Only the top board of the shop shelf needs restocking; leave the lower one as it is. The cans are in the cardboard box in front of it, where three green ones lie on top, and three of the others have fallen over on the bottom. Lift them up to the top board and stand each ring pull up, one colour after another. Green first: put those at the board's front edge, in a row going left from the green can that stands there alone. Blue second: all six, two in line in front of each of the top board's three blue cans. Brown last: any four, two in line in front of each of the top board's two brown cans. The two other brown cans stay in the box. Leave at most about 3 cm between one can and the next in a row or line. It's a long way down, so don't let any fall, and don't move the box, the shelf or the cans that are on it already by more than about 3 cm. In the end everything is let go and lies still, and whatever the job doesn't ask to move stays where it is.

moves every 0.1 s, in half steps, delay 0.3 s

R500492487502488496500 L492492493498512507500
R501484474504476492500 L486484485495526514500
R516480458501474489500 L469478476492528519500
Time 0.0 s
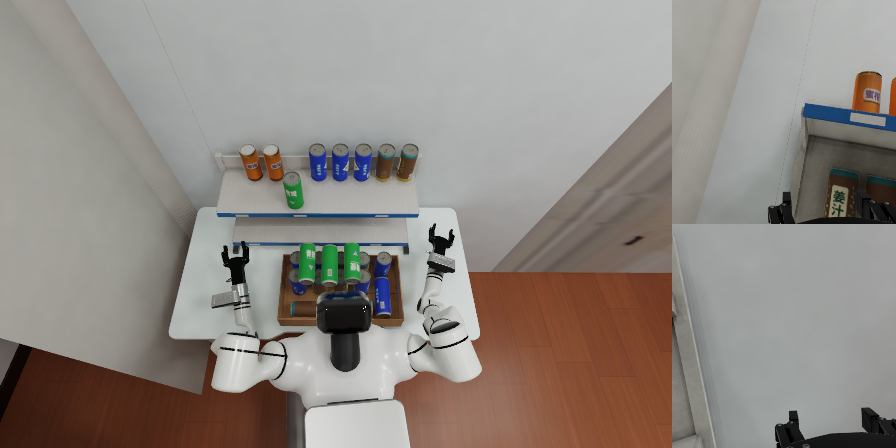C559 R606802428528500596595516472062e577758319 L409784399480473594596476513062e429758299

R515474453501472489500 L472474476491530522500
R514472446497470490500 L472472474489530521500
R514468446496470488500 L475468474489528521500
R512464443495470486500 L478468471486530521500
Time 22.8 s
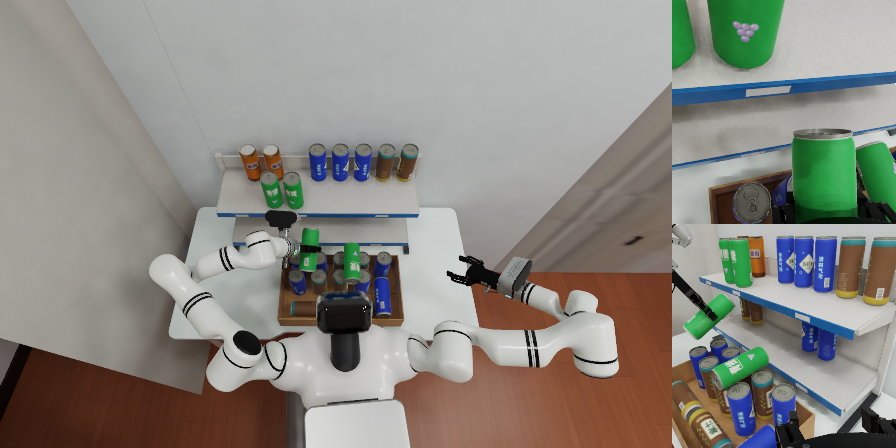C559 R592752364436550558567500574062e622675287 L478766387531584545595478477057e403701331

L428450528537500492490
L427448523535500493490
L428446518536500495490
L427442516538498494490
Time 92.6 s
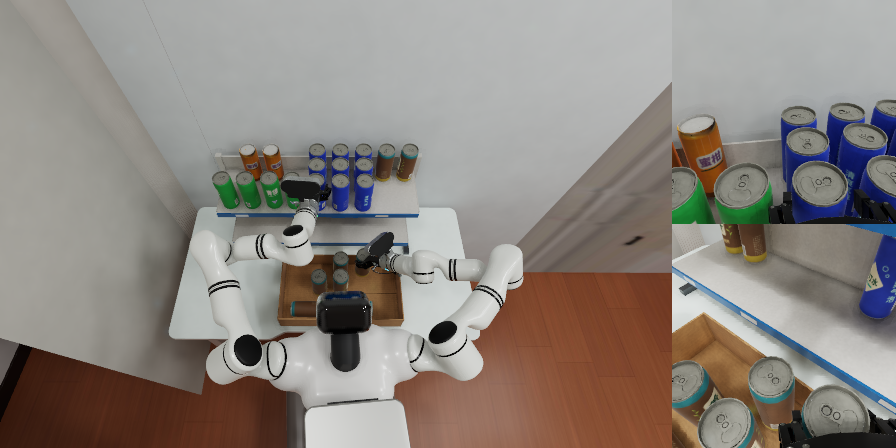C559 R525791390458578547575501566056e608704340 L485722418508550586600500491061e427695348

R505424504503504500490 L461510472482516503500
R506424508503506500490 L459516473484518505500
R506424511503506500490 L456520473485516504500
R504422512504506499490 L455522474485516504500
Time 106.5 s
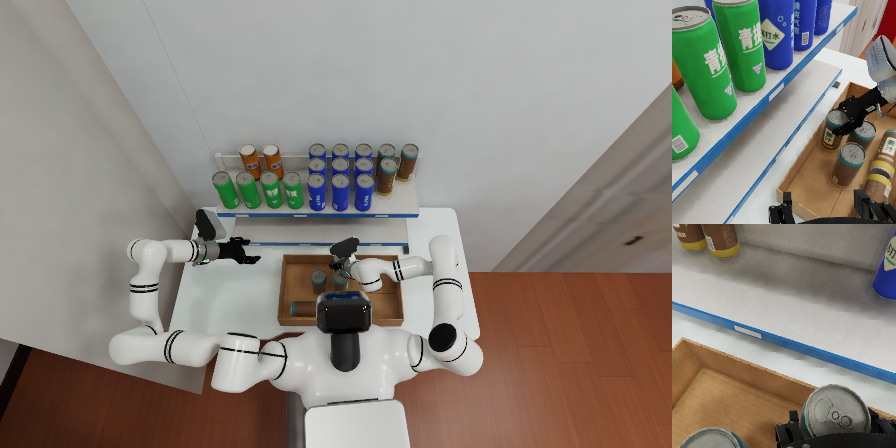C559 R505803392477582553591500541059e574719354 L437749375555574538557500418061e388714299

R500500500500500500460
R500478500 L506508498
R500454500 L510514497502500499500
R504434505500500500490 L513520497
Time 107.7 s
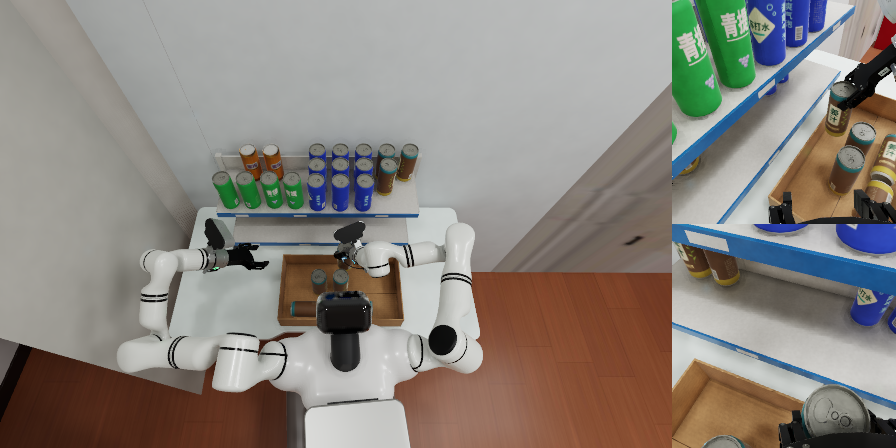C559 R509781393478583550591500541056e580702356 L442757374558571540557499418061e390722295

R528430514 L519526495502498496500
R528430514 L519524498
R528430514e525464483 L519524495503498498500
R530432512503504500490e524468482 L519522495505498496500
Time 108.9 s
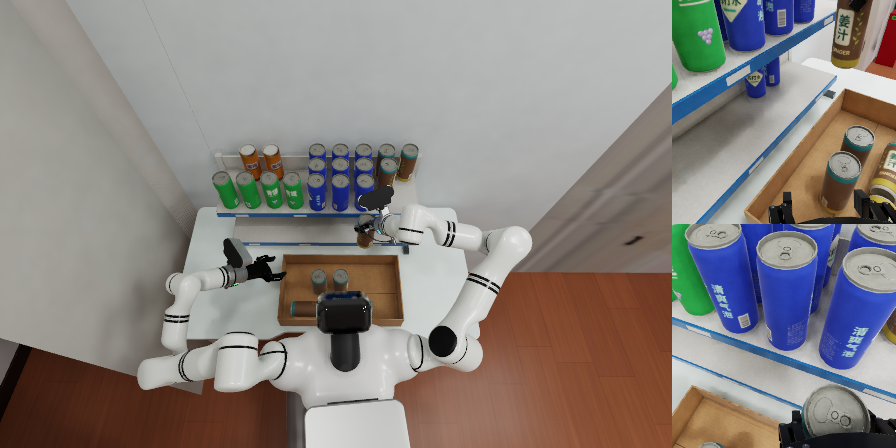C559 R525742397478583551591499540056e596679345 L454772371561565544559499419061e398737286

R542442518 L519522495
R545446523 L521522494502498496500
R544450527498500501490 L521520494502498496500
R547456535 L521520494503496498500
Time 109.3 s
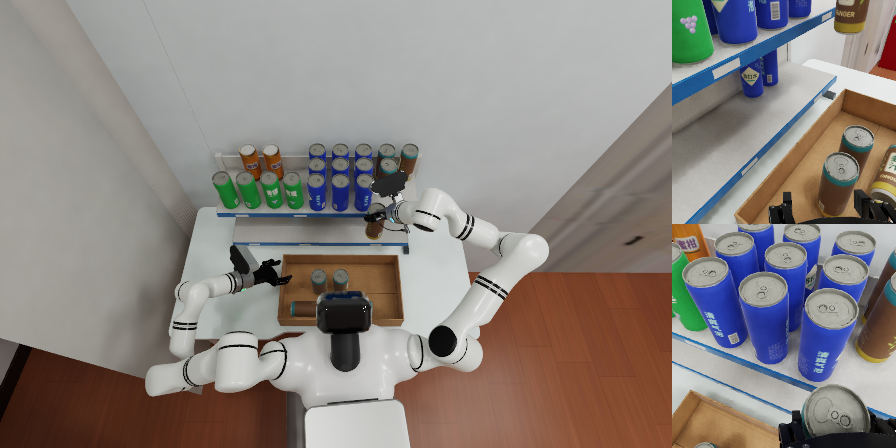C559 R532730399477583551591499541056e600675340 L459776370562564547561500420061e402741282

R545462536 L521520494503496498500
R546472540 L521520494
R544478544 L521518494503496498500
R543486550 L524518495503496498500
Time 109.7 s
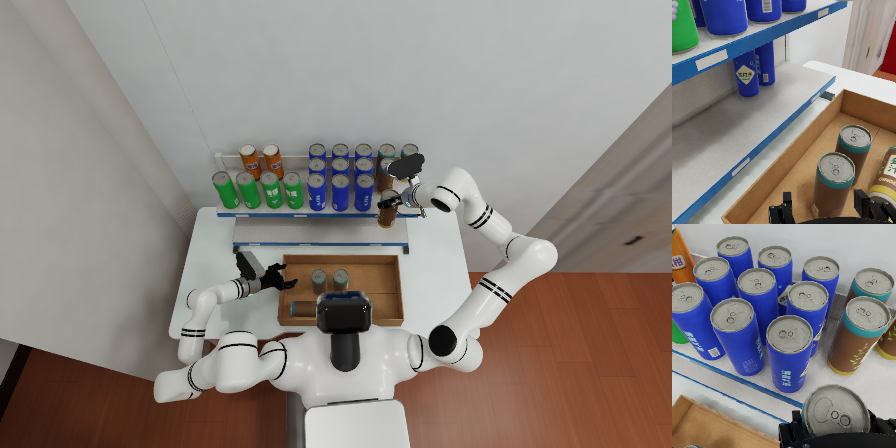C559 R542721405477584550591500542056e602673337 L463781369562562549562500421061e406745278

R540494552501500502490 L522520493503496498500
R537502552 L521518494
R534506554 L521518494500496497500e520508480
R526508553 L519516495503496498500
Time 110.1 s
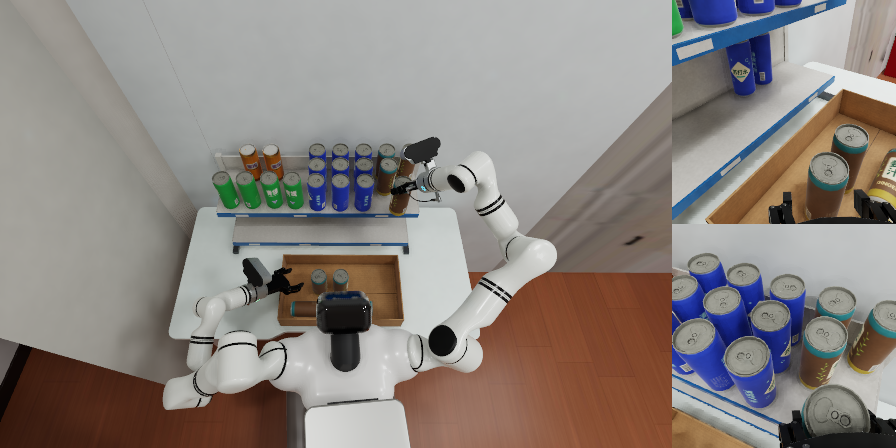C559 R552718414477583550591500542056e602674338 L468785367562560551563500423061e411749274

R514506547502500503490 L515512496
R506504538 L513510497502496499500
R503502520 L507504500
R499500518 L504504499
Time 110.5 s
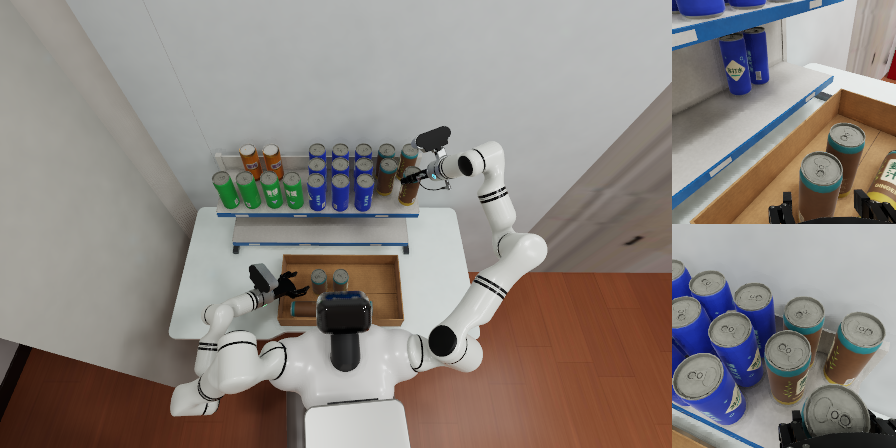C559 R559720425477583550591500542056e599676341 L472789366562558553565500424061e416750270

R497500522503498500490 L507504500
R497500522 L507504500
R496500518 L504504499
R498498517 L504504499502498499500
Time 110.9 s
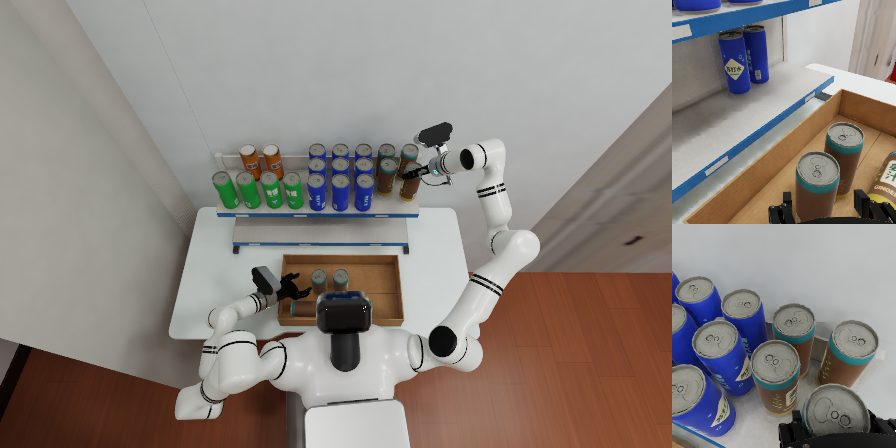C559 R561721430477583551591500542056e597677343 L474790365561558554566500425061e418751268

R498498517504500502490 L504504499
R498498517 L504504499
R500500513 L503504500
R496498508
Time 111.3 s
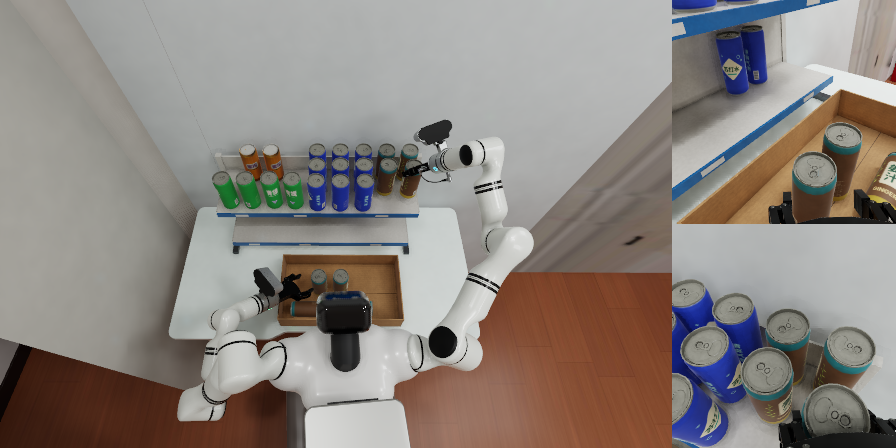C559 R562722433477583551591500542056e594678345 L475791365561557554566500425061e420752268

R494494505
R495494504
R497496502
R497496502
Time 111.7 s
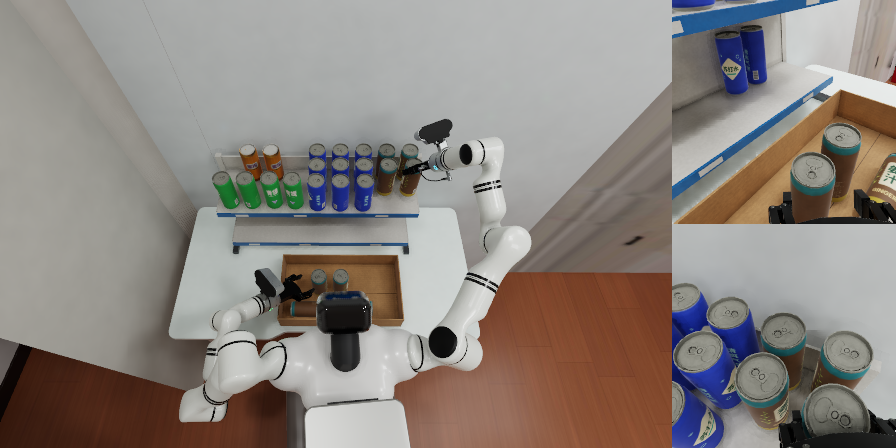C559 R562722435476582552591500542056e593679346 L476792365561557554566500425061e421752267

R497496502
R497496500
R497496500
hold
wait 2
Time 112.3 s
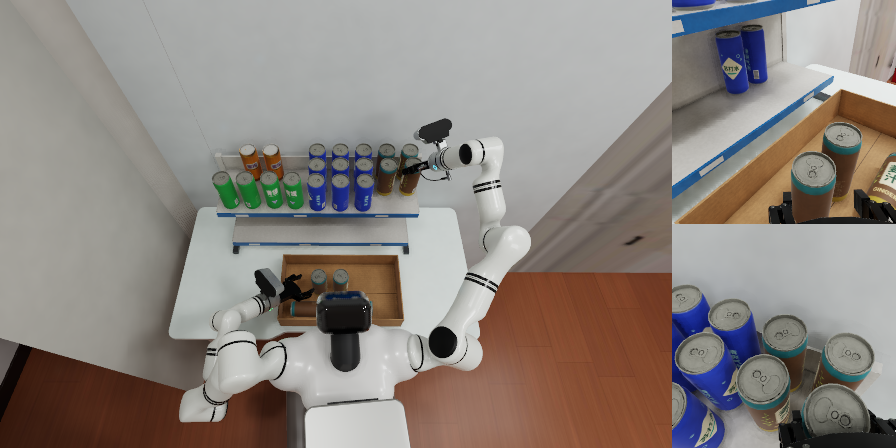C559 R561722435476582552591500542056e593679346 L475792365561557555566500425061e421752267

R500508510 L515516513
R500516520 L531530527
R498516514 L524516522
R496516505 L518508517
R498520504 L518514517
R498518501 L522516519
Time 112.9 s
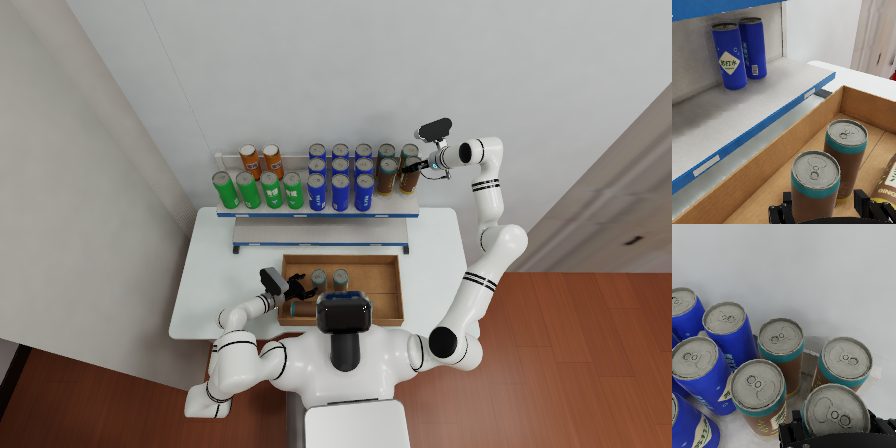C559 R562723438476582553591500542056e592679347 L479796367561558554567500425061e423754270

R499510498 L520512520e496502518
L518510517e489500516
L508510514
L507508510
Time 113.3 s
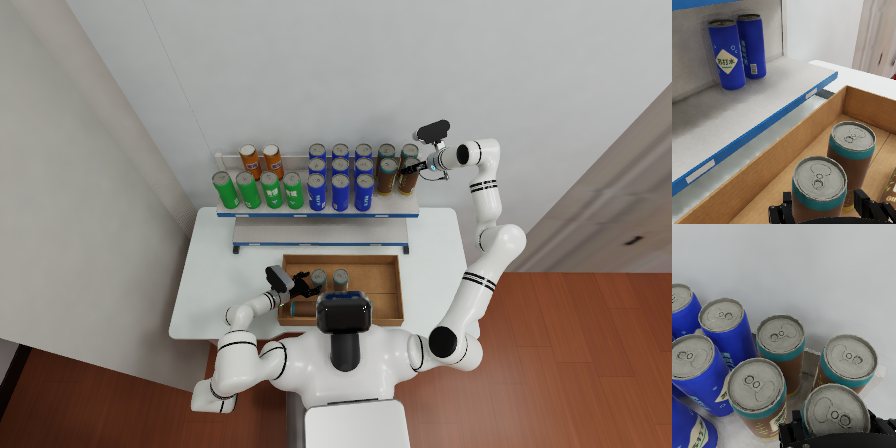C559 R561725439476582553591500542056e592680347 L483799371561557554567500425061e425756273

L510506510
L510506510
L510506510e487496513
L510504507e483496511
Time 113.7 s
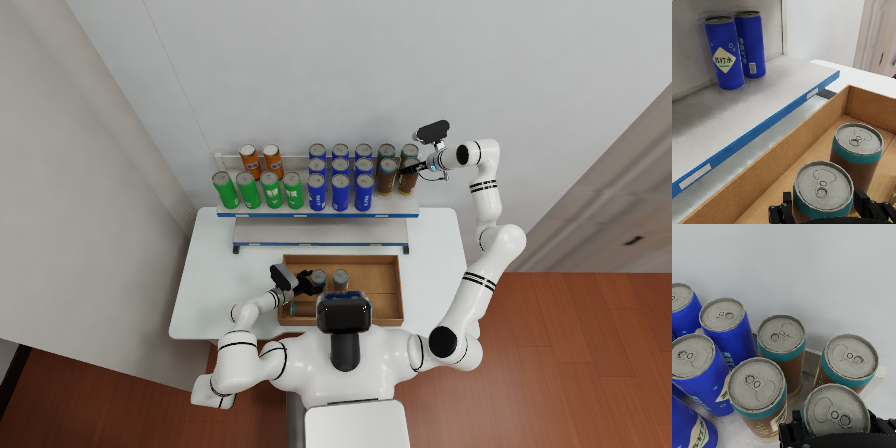C559 R561726438476582553591500542056e592681347 L485801373561557555567500425061e425756275

L499502506
hold
hold
hold
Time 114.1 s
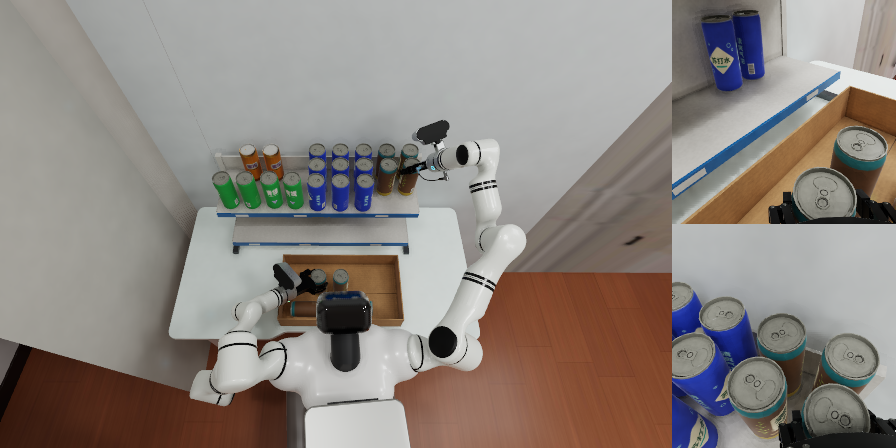C559 R561726438476582552591500542056e592681347 L487802374561557555567500425061e424756277

R500500500500500500514 L498500501500500500460
R500500500500500500507 L498500501500500500460
R500500500500500500505 L500500500500500500460
L500500500500500500460
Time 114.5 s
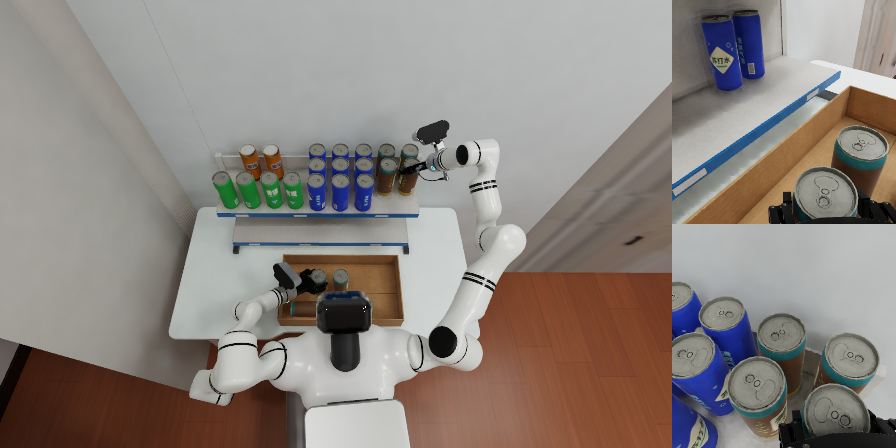C559 R561726438476582552591500542056e592681347 L487802375561557555566500425059e423756277

L500500500500500500460
hold
hold
R504488492
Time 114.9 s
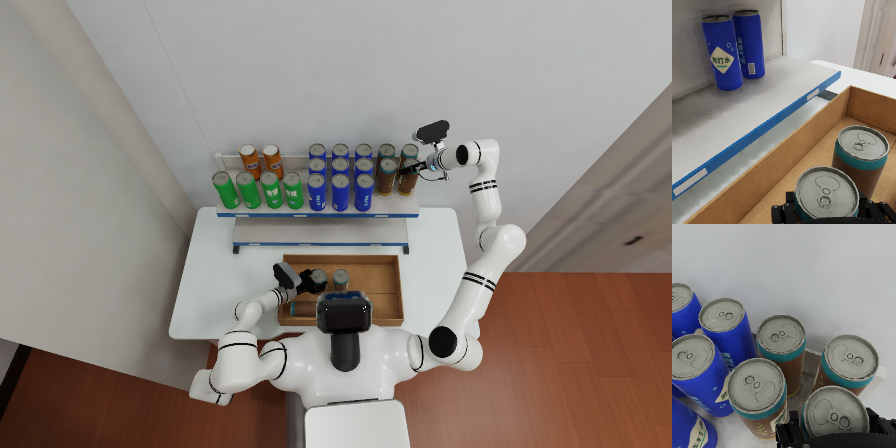C559 R561726439476582553591500542061e592680347 L487802375561557555566500425057e423756278

R507476487
R513458477
R514448469
R507458454502494499500
R499476443504488495500 Le487494503
R497502437501486492500 Le484494502
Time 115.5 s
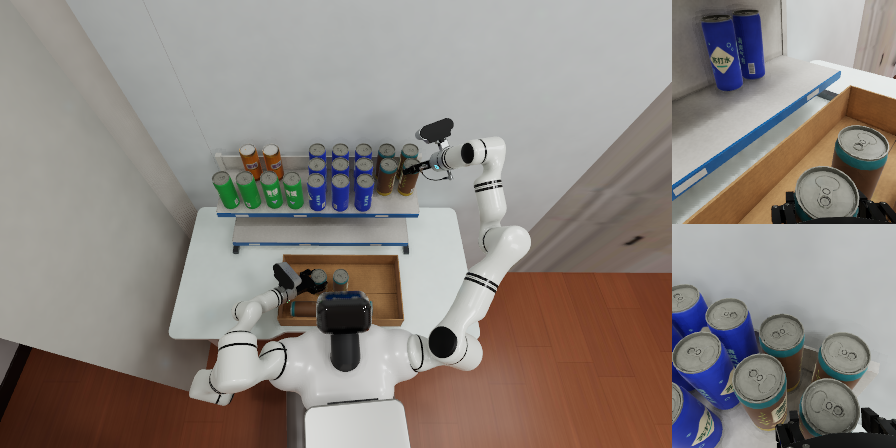C559 R563720435476582552591500542061e594678345 L487802375561557555566500425057e423756278

R493516438498486491500
R485526438497484492500
R482530441497484492500
R481532446498486491500 L500494500
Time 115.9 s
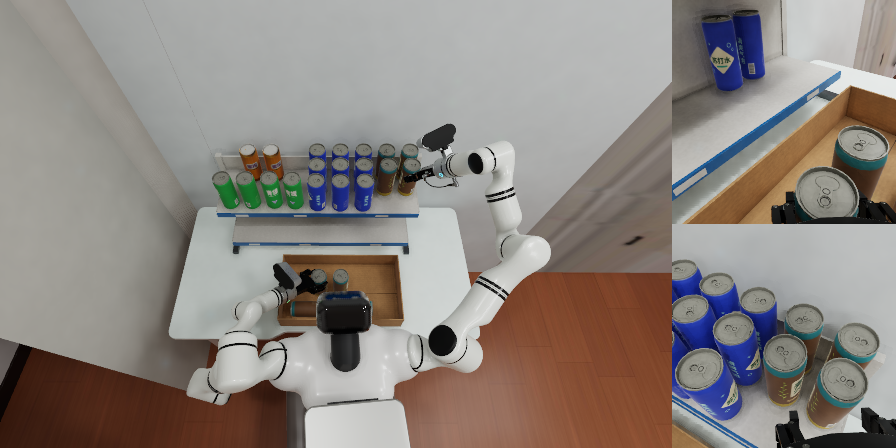C559 R561717423474582551586496550061e602676339 L487802375561557555566500425057e422756278

R478530451500486493500 L500488500
R481528459499486496500 L498460501
R483528465499488496500 L498434504
R482528466499490496500 L500422513504508499490
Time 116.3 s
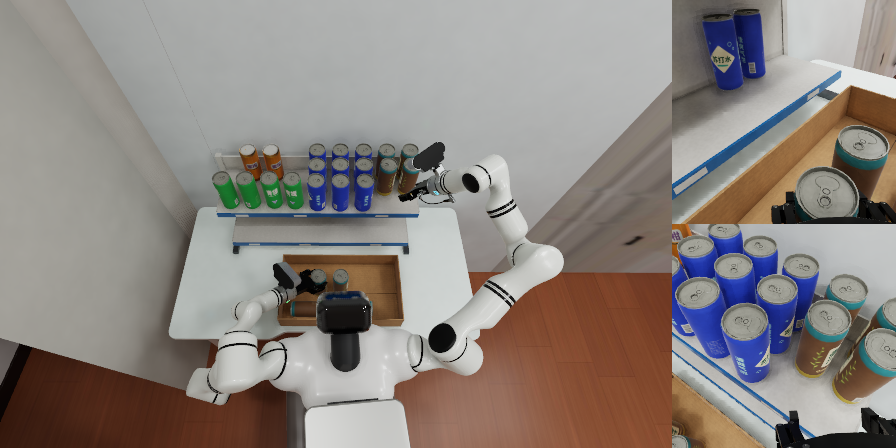C559 R556723411473584547580492560061e607677335 L486802374561558554567500425057e421755278

R479526466498488497500 L499428516504512499490
R480526467498488497500 L504426525504512499490
R480528467499488496500 L512428526504514499490
R479528466500488497500 L516428531504516499490
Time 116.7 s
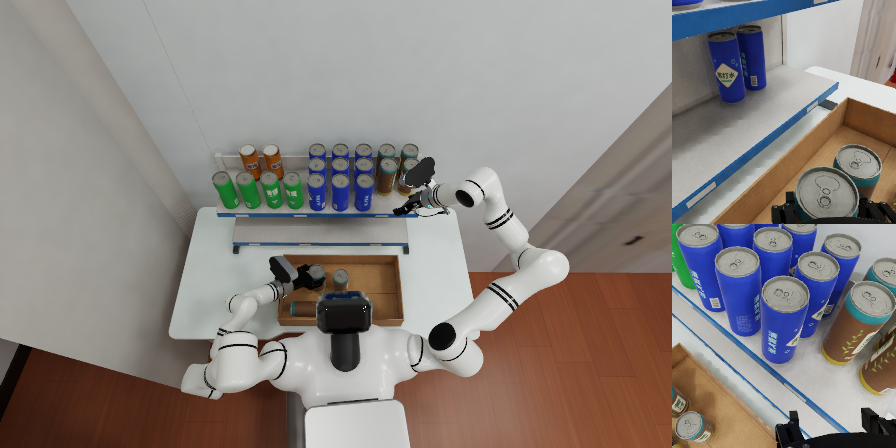C559 R551728403472586543573490567061e610678332 L485791375562558553565499424057e417754282

R480528467500490497500 L519430531502514499490
R480528467499490498500 L523432530502512499490
R480526467500488497500 L529432528502512499490
R479526466500488497500 L535434526502512499490
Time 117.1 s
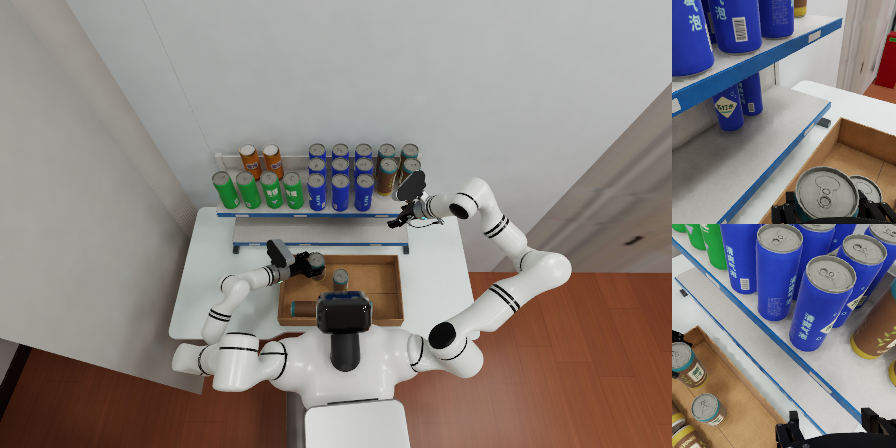C559 R547734396471587541567488573061e611679331 L486778381567557548558500419057e411749296

R479526466500488497500 L539434525503510500490
R480526467499488498500 L544436522502510499490
R479526466499488498500 L546436520502508499490
R478526464500488500500 L547440519502506499490
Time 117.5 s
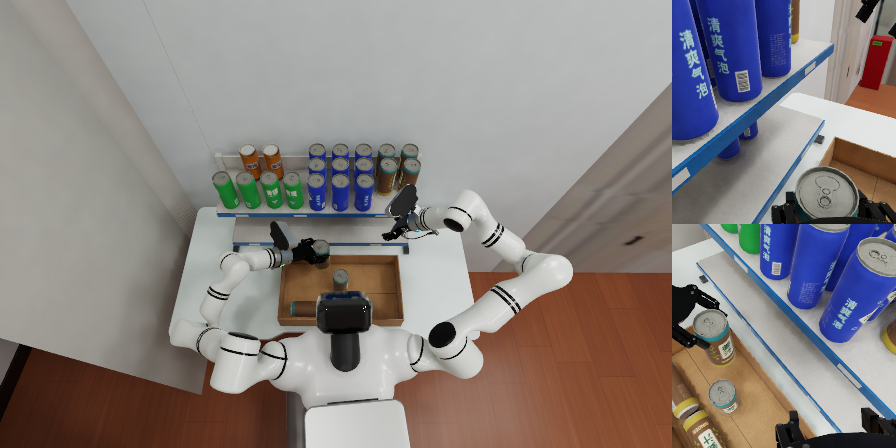C559 R542739389469587538560487579061e612681330 L491766386570558542552499415057e409743311

R478526464502486499500 L552440518503506500490
R482528466500488500500 L553442517502506499490
R479528466500488500500 L555442516
R480530467500488500500 L555444513500502500490
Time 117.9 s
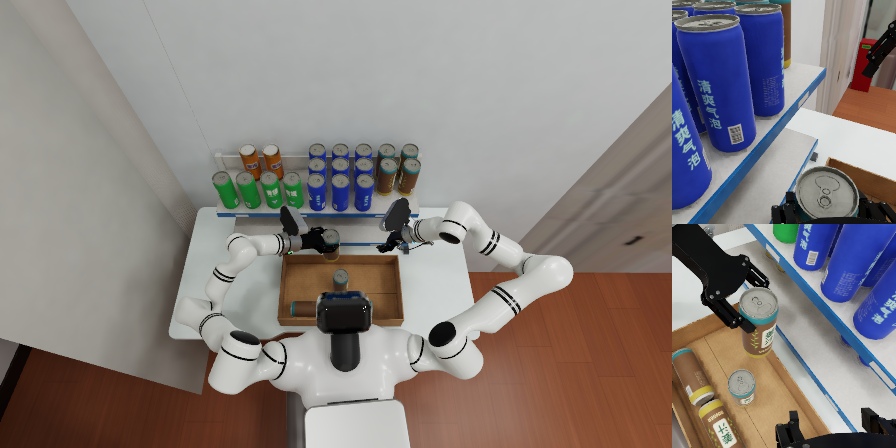C559 R538745382467588535552486584061e613682330 L499755390572558539548499412057e412736324

R477530467500488500500 L557444512
R478532471498490501500 L558446513
R475534474498488501500 L558448513
R475538477497490502500 L558448513502500499490
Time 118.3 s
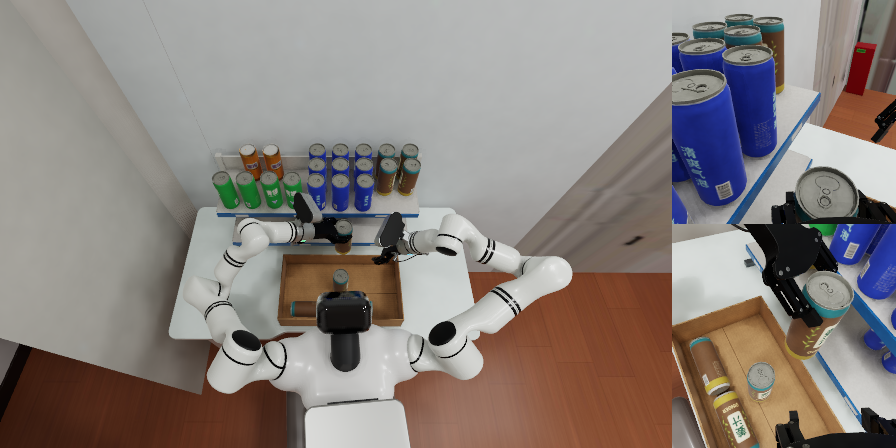C559 R534750375464588533545485588061e614685330 L510745393572559537547498412057e418728335

R473538481497490502500 L560448509500498500490
R473540485497492502500 L561450511
R471540489495492504500 L564450511503498500490
R472542494495492504500 L565454516503494500490
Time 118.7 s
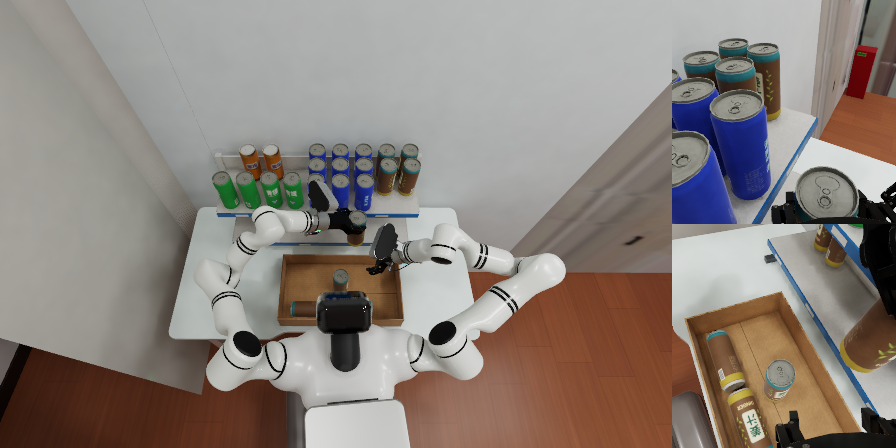C559 R529757370461588529538487591061e613689333 L520736395571559537548497412057e426720343

R473542498495494504500 L565454516504494499490
R473542501495496504500 L566456520503492498490
R472542504496498505500 L565458523502490499490
R474542505496498505500 L566464527503490500490
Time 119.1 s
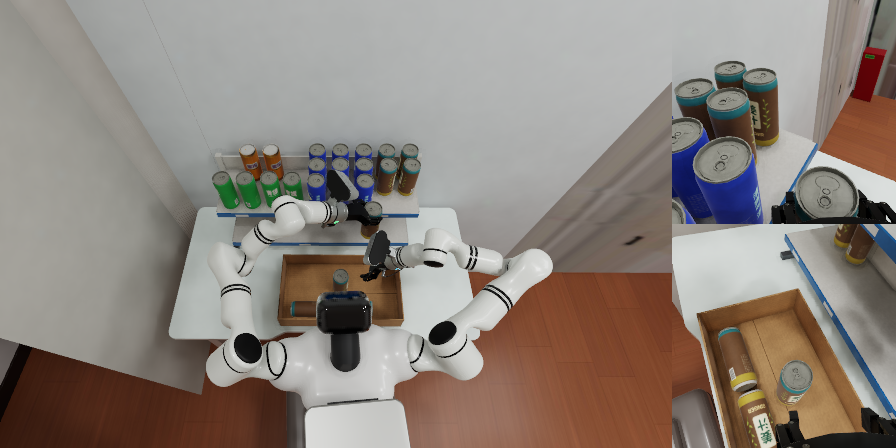C559 R524766368459588524533490594061e611695337 L532728398569560540551498414057e437711349

R475542504494498505500 L567466532504488499490
R476542505494498505500 L565474536503484498490
R475542507495498504500 L565478538504484499490
R484526502 L541484521504492499490
